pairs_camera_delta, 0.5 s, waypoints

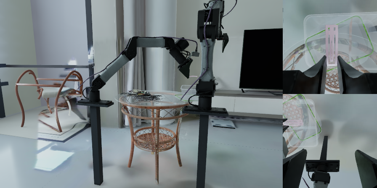R 435 -261 1124, 16 79 60, 95 3 -30, 87. L 302 -118 1216, 67 74 2, -27 27 -93, 18. Camera 252, 0 -98 -18

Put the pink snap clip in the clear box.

R: position x=+0 y=+0 z=+0 | L: position x=+13 y=+9 z=+0 rotation rx=+1.2 ry=+0.1 rz=-1.0 grip=-13
